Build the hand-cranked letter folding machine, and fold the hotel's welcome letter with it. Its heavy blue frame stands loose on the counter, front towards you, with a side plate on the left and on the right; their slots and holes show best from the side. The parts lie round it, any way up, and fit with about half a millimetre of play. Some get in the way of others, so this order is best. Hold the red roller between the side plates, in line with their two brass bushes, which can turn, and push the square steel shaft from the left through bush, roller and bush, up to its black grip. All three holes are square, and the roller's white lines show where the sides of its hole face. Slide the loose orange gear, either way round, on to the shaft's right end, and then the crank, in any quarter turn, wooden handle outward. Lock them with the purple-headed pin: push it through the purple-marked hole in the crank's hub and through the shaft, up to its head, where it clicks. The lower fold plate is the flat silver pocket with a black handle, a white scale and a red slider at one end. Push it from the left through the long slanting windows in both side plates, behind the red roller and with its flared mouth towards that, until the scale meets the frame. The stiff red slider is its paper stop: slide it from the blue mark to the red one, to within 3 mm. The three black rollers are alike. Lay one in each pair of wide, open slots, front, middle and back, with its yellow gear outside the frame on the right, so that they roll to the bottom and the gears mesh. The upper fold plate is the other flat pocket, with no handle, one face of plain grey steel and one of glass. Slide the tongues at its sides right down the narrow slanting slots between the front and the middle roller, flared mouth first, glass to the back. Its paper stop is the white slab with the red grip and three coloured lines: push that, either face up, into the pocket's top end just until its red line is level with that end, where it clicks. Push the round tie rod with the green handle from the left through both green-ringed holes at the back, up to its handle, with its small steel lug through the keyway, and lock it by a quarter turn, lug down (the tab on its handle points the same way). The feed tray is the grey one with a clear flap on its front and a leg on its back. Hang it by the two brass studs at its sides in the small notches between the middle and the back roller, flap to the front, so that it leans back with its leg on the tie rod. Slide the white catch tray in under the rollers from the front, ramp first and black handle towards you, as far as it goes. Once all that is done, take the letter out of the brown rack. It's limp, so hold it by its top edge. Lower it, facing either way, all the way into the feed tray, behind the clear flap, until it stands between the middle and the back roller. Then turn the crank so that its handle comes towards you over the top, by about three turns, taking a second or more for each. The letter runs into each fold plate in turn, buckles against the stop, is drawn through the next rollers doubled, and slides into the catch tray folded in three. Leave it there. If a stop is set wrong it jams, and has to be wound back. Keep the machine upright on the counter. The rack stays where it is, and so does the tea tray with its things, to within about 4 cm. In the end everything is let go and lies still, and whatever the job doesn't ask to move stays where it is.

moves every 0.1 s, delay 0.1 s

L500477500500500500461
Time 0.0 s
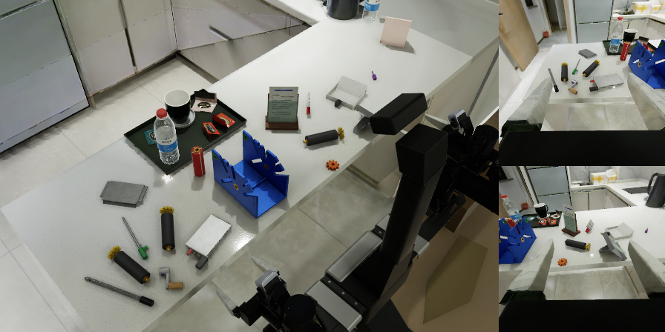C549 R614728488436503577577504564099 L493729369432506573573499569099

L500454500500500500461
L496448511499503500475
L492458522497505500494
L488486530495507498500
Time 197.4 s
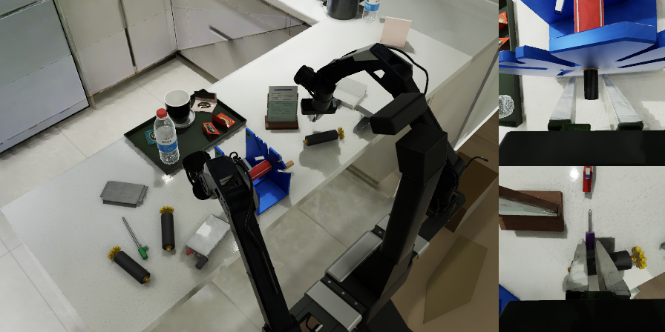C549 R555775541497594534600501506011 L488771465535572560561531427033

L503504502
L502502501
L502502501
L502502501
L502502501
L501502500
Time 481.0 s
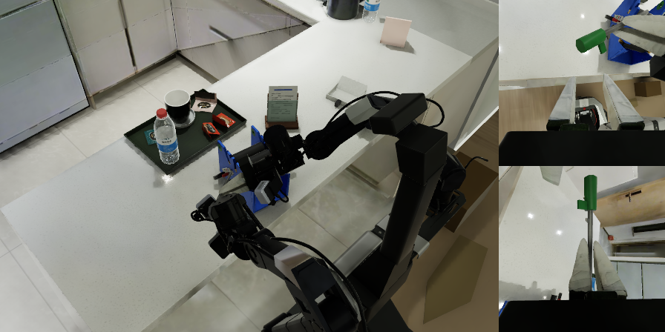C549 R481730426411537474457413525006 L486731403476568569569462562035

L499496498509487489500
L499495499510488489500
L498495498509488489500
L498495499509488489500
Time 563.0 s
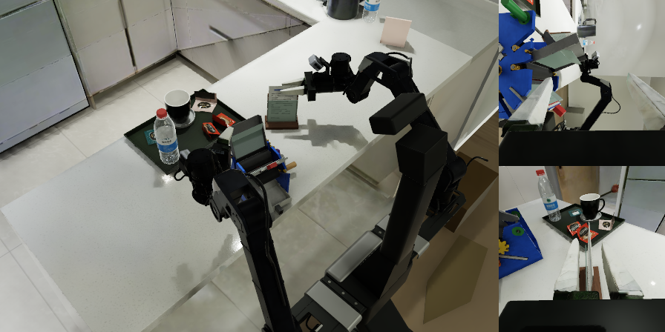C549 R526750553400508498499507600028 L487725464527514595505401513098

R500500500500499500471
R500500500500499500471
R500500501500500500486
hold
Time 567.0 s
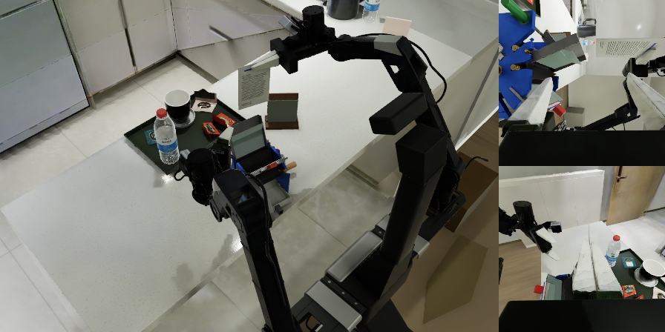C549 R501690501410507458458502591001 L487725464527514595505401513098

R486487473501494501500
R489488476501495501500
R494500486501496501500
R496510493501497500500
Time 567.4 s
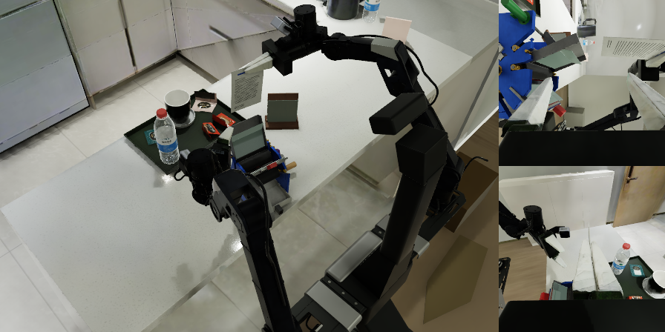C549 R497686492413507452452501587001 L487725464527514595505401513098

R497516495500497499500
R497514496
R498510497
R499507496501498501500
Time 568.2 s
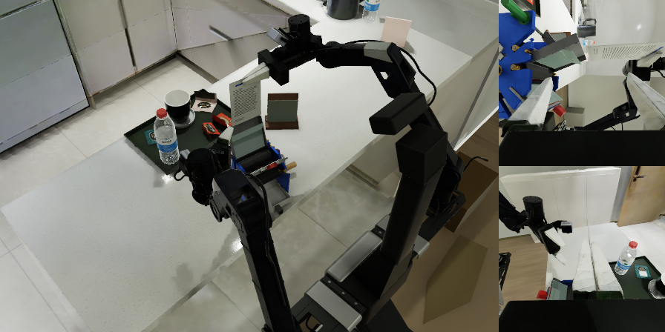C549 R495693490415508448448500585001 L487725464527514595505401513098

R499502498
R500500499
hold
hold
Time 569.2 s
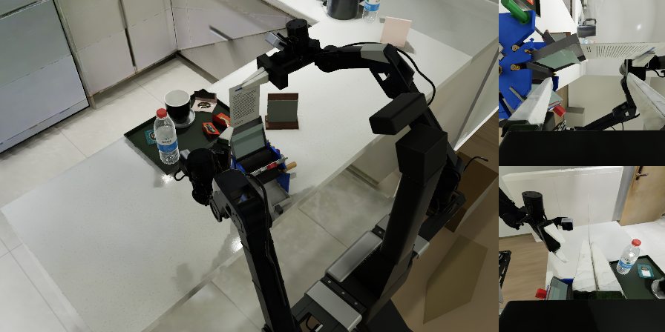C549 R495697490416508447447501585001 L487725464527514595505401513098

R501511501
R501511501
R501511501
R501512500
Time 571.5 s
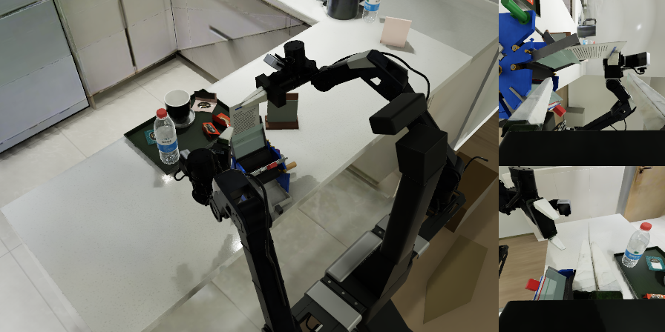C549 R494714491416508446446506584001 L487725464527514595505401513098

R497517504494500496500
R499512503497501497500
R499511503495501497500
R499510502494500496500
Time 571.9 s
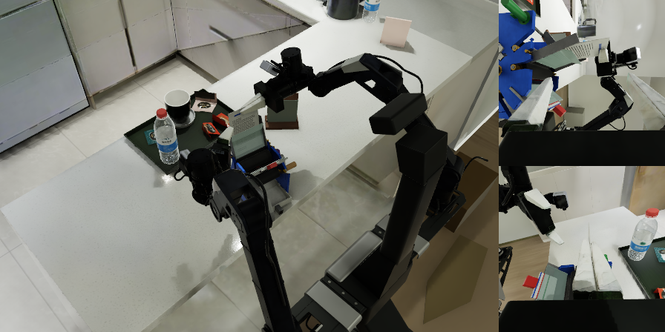C549 R493721492417508445447516583001 L487725464527514595505401513098

R499510503495500497500
R499507502496500497500
R499507502497500498500
R499506502496500497500
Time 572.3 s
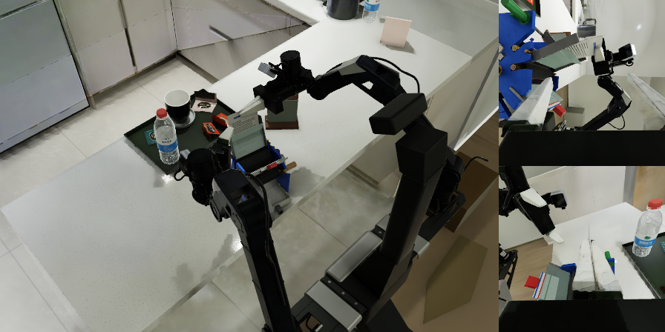C549 R493724492417508445448523582001 L487725464527514595505401513098

R499507502495500497500
R499508503495500497500
R499507502496500497500
R499504502498501498500
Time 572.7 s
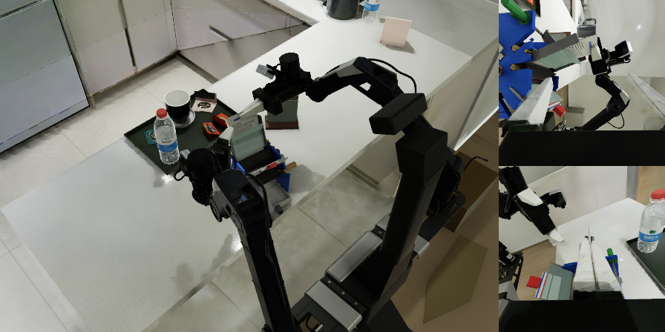C549 R493727493417508444449530580001 L487725464527514595505401513098

hold
hold
hold
R500499500499500500524
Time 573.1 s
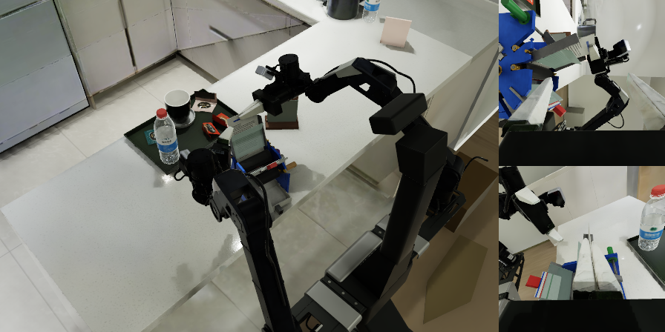C549 R493727493417508444449530580001 L487725464527514595505401513098

R500500500499500500524
R500500500500500500515
hold
hold
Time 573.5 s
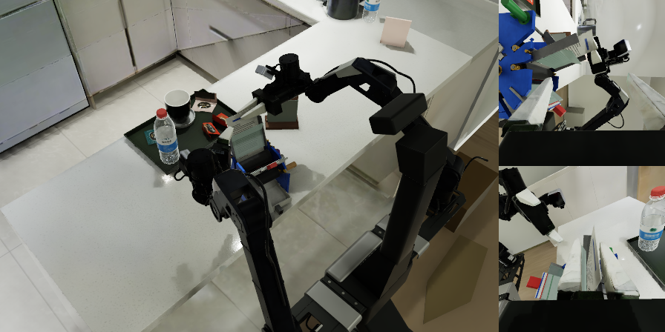C549 R493726493417507444449531580023 L487725464527514595505401513098

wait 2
R513497508
R523495515
R526493520
R517493513
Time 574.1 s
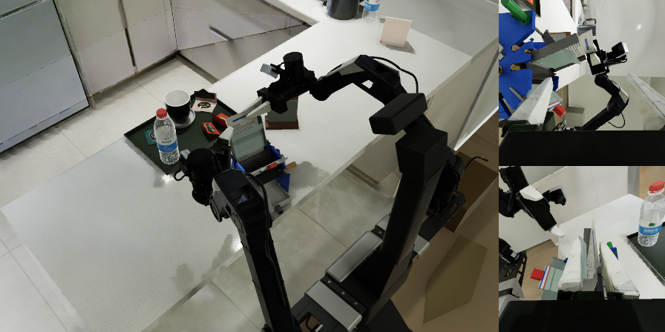C549 R499726498417508444449531580023 L487725464527514595505401513098

R513496509501500501500
R513498506
R513498507
R512496509
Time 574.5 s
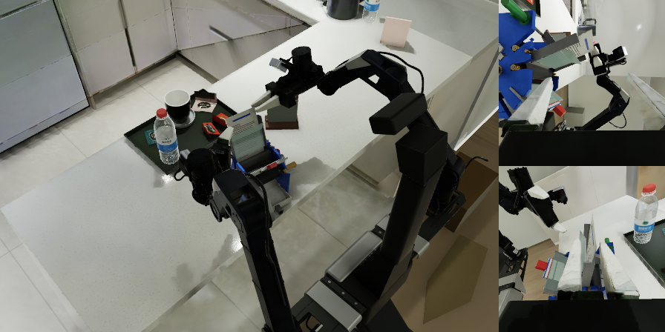C549 R504725501417508444449530580023 L487725464527514595505401513098

R509496506
R507497504
R507498504
R507498504
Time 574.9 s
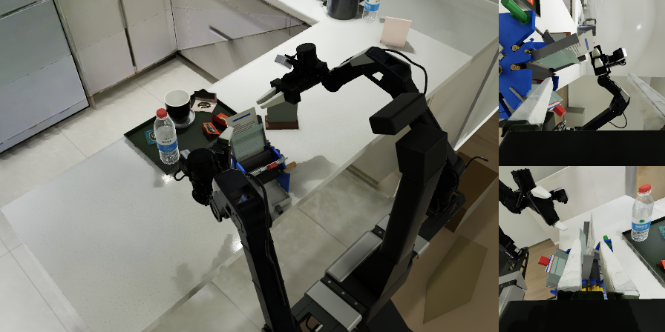C549 R507724503417508444449530580023 L487725464527514595505401513098

R507498505
R506498503
R503498502
R501498500
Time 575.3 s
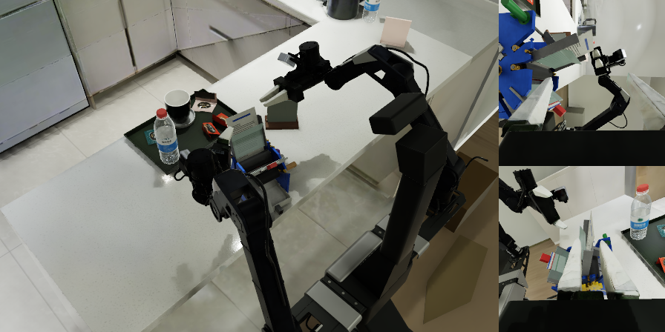C549 R509724504417508445449530580023 L487725464527514595505401513098

hold
hold
hold
R509511498506499498516 L502488498498496501500
R518524496511499496516 L505476495496493502500
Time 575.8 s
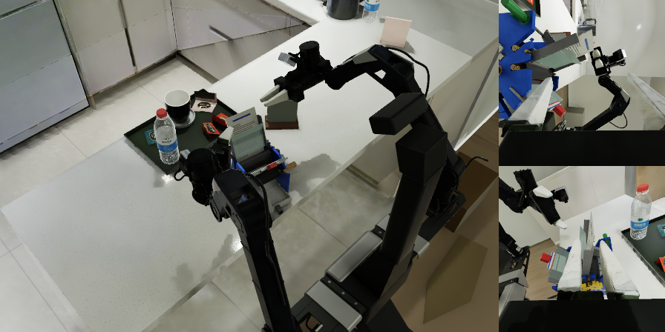C549 R510725504417509444448528581027 L487725464525516595505401515098

R519523497507500494508 L508469495498494502500
R519523497508501494500 L513488490497492504500
R520527497510500494500 L518514485494489504500
R520525496508500494500 L523527482492491502500
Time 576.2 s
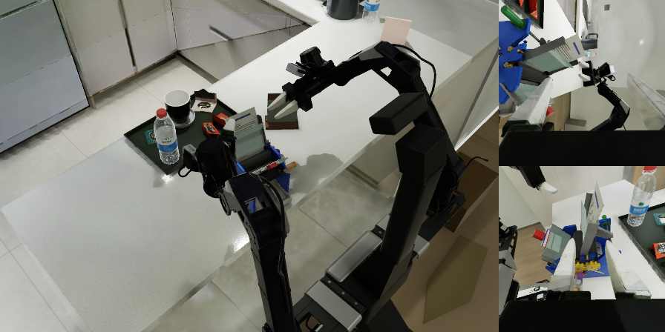C549 R517734503419522446448517584038 L489718461511520597507402520098

R520526497508501494500 L523528482492491501500
R521528496511500495500 L522525481492490502500
R520525496509500495500 L522522482493492502500
R520526496509500494500 L522523482493491503500
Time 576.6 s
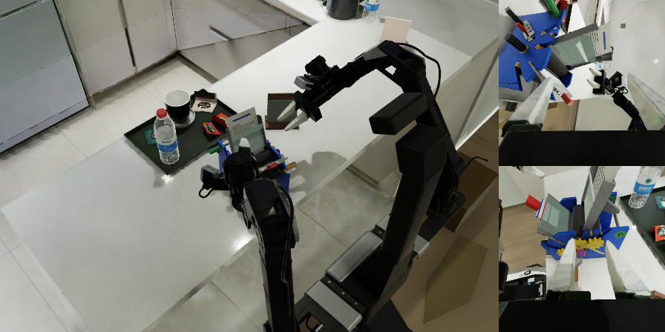C549 R525744501421535450449507586038 L497729454496532595505406532098

R521528496511500494500 L522525482493489503500
R520525496509500495500 L523524483493491502500
R521526496509500495500 L523524483493492502500
R520526497511500495500 L521524483493491503500
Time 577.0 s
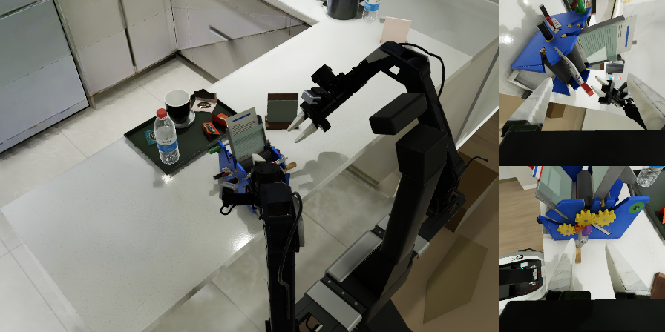C549 R532755500424547455448498586038 L504738448479540589503409541098

R519524496510500496500 L521524484493492503500
R511514497505500498500 L515516490495496501500
R509511498504500498500 L512513492496497501500
R509512500506500498500 L509512491496495502500
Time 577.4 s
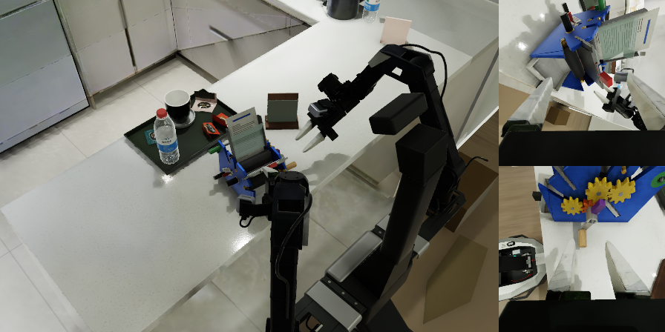C549 R538763498427556461448491585038 L510744443469545584500412547098

R510512499505500498500 L511514491495496501500
R508510499504500498500 L508512493496497501500
R506508499504501498500 L506509495497497501500
R505507499503500499500 L506508496498498501500
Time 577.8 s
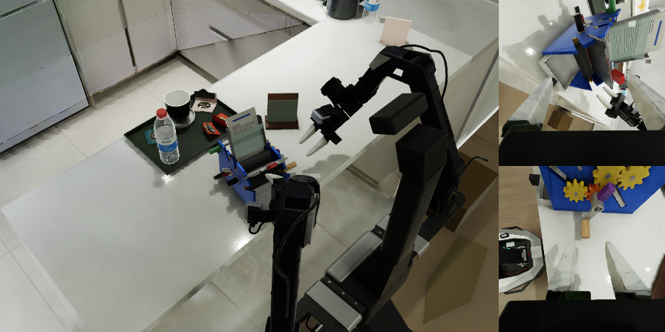C549 R542767498429561465448486584038 L513749440462549579498414552098

R504506499503500500500 L506507496498498501500
R504506499503500499500 L505506496498498501500
R505507499 L505506496498498501500
R503504499502500499500 L504504498
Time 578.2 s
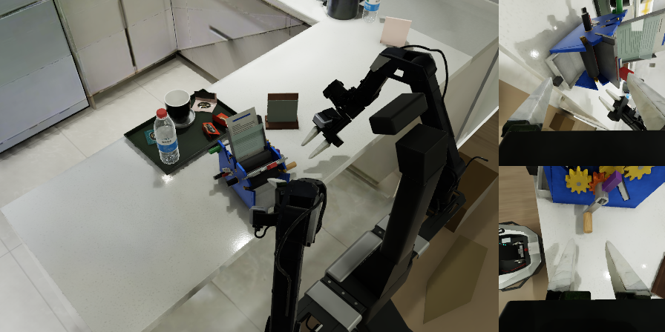C549 R544770498429562467447484583038 L515751438459550576497416554098

R501503500 L502503499
hold
hold
hold
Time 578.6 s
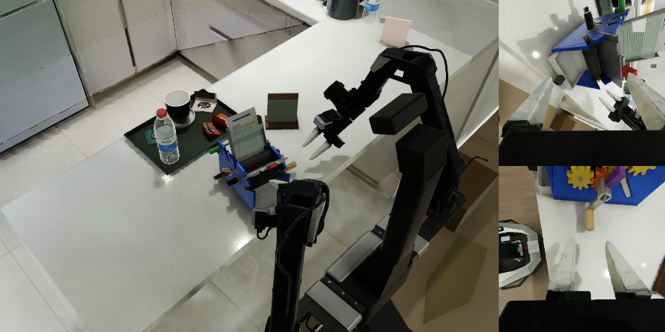C549 R544770498430563468447484583038 L515752438459550576497416554098

R489508496
R482515492
R481518488
R485518490
R487513493
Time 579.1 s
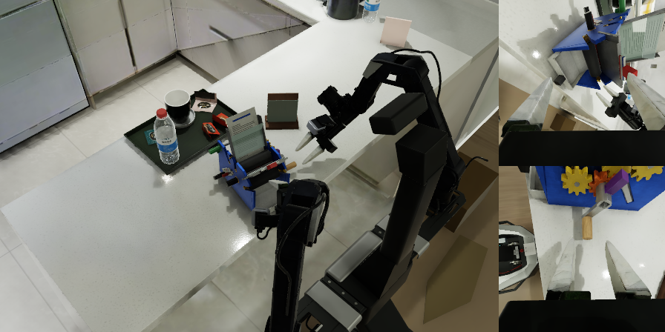C549 R538774496429563469448482583038 L515752438459550576497416554098

R489510494
R490508496
R494506497
R495505497
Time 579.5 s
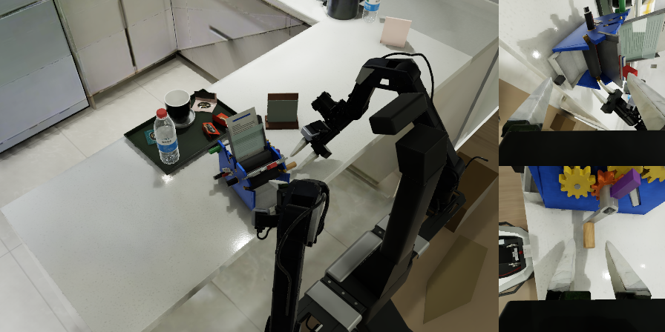C549 R535778494429563468447483583038 L515752438459550576497416554098

R494505497
R493507497
R493507497
R495506497
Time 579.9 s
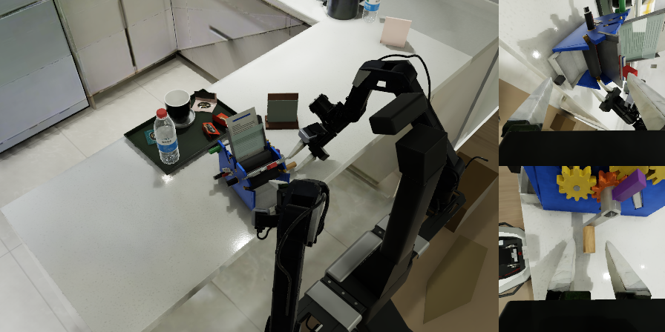C549 R533779493429563468447483583038 L515752438459550576497416554098

R497503498
R498502499
hold
hold
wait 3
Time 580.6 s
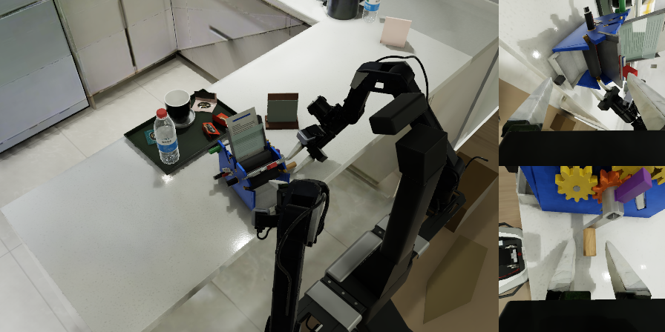C549 R532780493429563468447483583038 L515752438459550576497416554098

hold
hold
R500500500500500501469
R500500500500500501469
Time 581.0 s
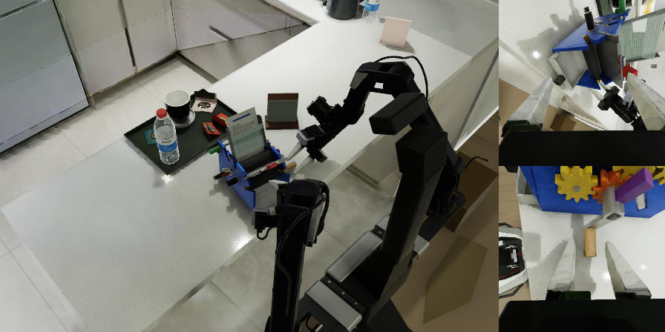C549 R531780493429563469447482583025 L515752438459550576497416554098

R501500500500500500483
R501501500500500499492
R501500500500500500492
R501500500500500500492
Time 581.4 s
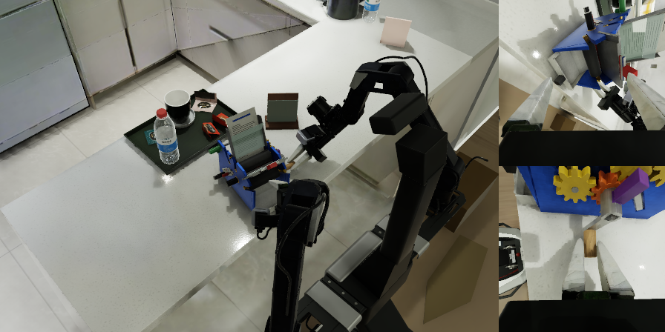C549 R531780493429563469448482583016 L515752438459550576497416554098

R498501503
R496502506
R493502511
R490502515
R486497519
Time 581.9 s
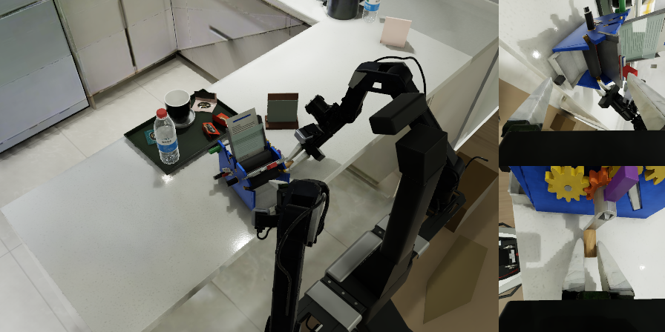C549 R530781495429563468447482583016 L515752438459550576497416554098

R484493521
R486485520
R488480518
R491475513
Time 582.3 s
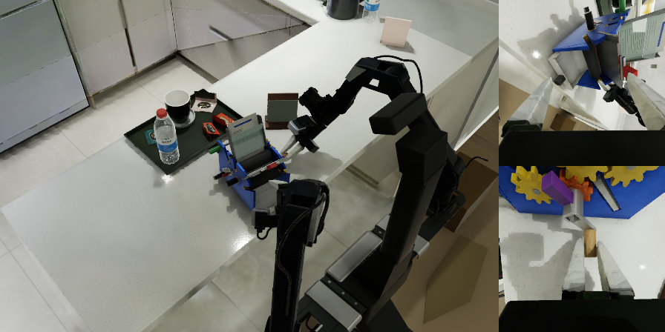C549 R526778502430564468447484583016 L515752438459550576497416554098

R493471509
R497468502
R500467497
R506472489
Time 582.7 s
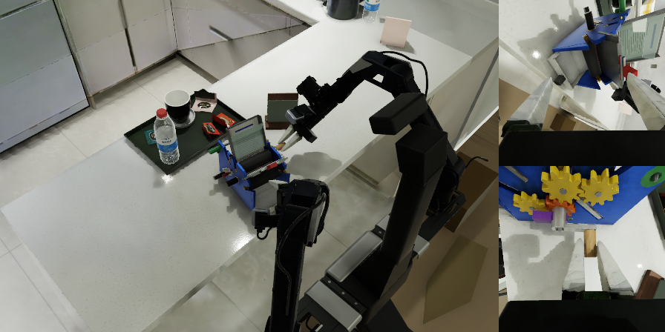C549 R524767504429563469448482583016 L515752438459550576497416554098

R509478483
R513485478
R515491475
R515500474
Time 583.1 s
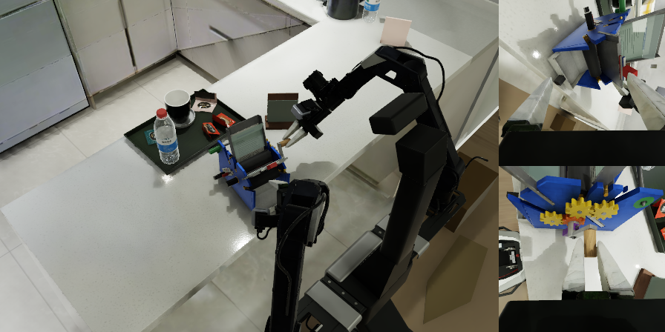C549 R528760498428563470448481583016 L515752438459550576497416554098

R515506475
R513515477
R512521478
R509528483
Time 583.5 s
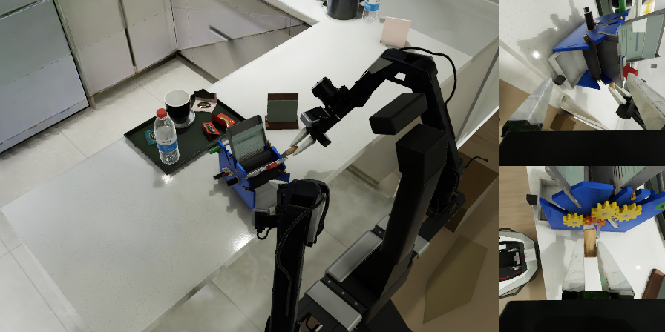C549 R533763490428562469448481583016 L515752438459550576497416554098

R506532489
R500531499
R496528505
R492523511
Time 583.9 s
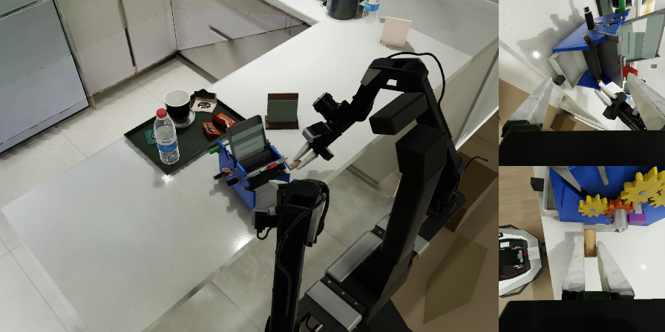C549 R535773487429563468447483583016 L515752438459550576497416554098

R490520515
R487515519
R486510522
R485502523
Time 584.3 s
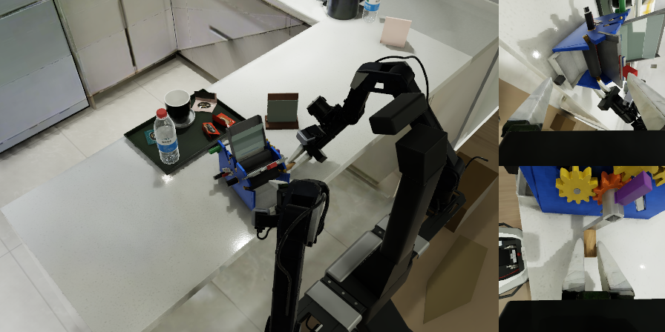C549 R531780493429563469447482583016 L515752438459550576497416554098

R484497523
R485489522
R486484521
R489477517
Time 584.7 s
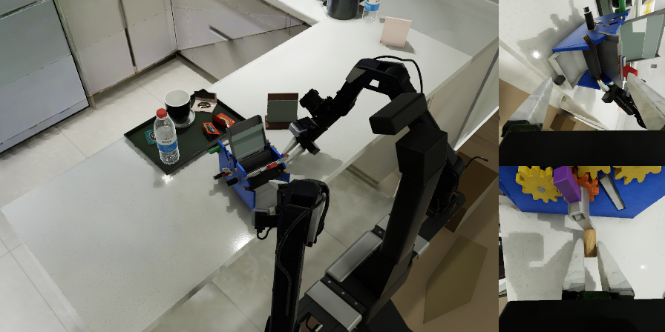C549 R526779500430564468447484583016 L515752438459550576497416554098

R490472513
R494470506
R497466501
R504469493
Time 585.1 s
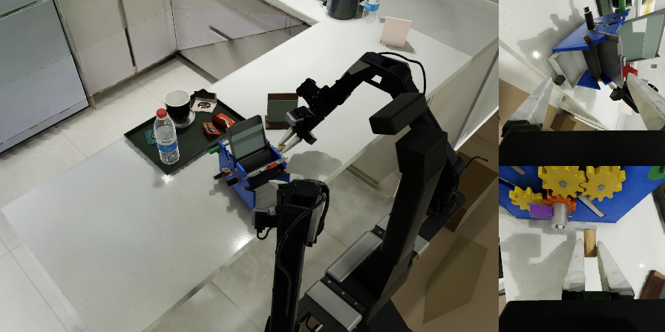C549 R524769504429564469448483583016 L515752438459550576497416554098

R507473487
R506484489
R503494494
R500498498
